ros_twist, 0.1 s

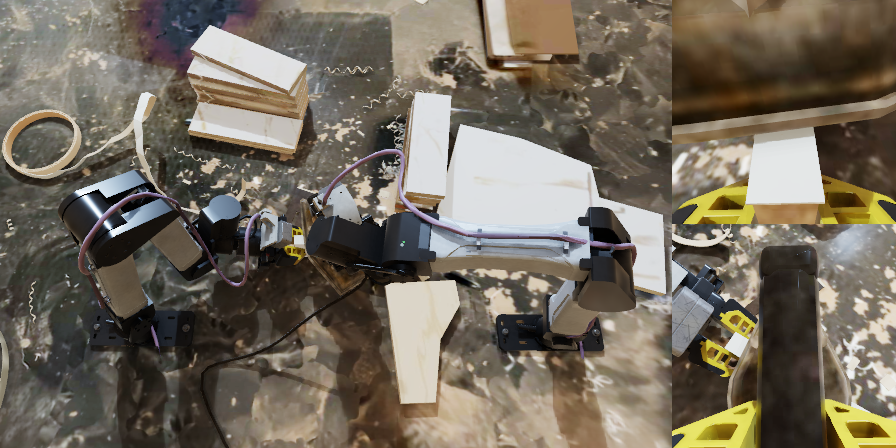R 140 19 174, 54 37 -76, 56 -83 -1, 26. L 161 85 43, 3 -96 -29, -100 -3 0, 16. Camera -179 6 962, 39 1 -92, 1 -100 -1

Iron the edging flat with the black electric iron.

right_twist: {linear: {x: 0.003, y: -0.063, z: 0.003}, angular: {x: 0.02, y: -0.01, z: 0.03}}
right_gripper: {position: 0.000}
left_twist: {linear: {x: 0.000, y: 0.000, z: 0.000}, angular: {x: 0.00, y: 0.00, z: 0.00}}
left_gripper: {position: 0.000}
